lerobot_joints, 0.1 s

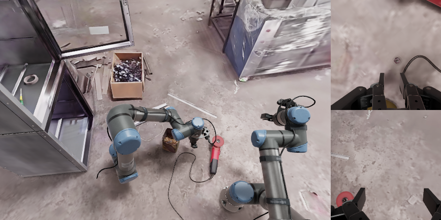R joints -72 -54 -112 -76 81 16, 379 -443 424, 48 -1 -88, -1 -100 1, 88. L joints -135 -99 -118 -51 92 15, 251 -45 91, 3 1 -100, -87 -48 -3, 27. Camera -365 -62 1357, 54 19 -82, 33 -94 0
{"right_j1.pos": -71.9, "right_j2.pos": -54.2, "right_j3.pos": -111.9, "right_j4.pos": -76.1, "right_j5.pos": 81.1, "right_j6.pos": 15.6, "right_grip.pos": 100, "left_j1.pos": -135.5, "left_j2.pos": -99.0, "left_j3.pos": -118.3, "left_j4.pos": -51.5, "left_j5.pos": 91.8, "left_j6.pos": 15.0, "left_grip.pos": 30}

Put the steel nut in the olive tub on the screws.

{"right_j1.pos": -71.9, "right_j2.pos": -54.2, "right_j3.pos": -111.9, "right_j4.pos": -76.1, "right_j5.pos": 81.1, "right_j6.pos": 15.6, "right_grip.pos": 100, "left_j1.pos": -136.5, "left_j2.pos": -103.7, "left_j3.pos": -118.0, "left_j4.pos": -48.3, "left_j5.pos": 90.1, "left_j6.pos": 13.5, "left_grip.pos": 30}
